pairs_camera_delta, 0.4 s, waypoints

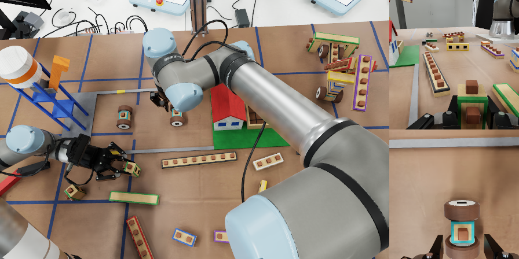R -67 -73 863, 5 41 91, 100 -5 -3, 48. L -207 126 812, 96 28 1, -25 89 -39, 32. Camera 828, -5 -41 -91

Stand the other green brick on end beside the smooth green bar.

R: position x=+0 y=+0 z=+0 rotation rx=+0.0 ry=+0.4 rz=+0.8 grip=-1 | L: position x=+0 y=+1 z=+4 rotation rx=-0.3 ry=-0.5 rz=-0.4 grip=-32
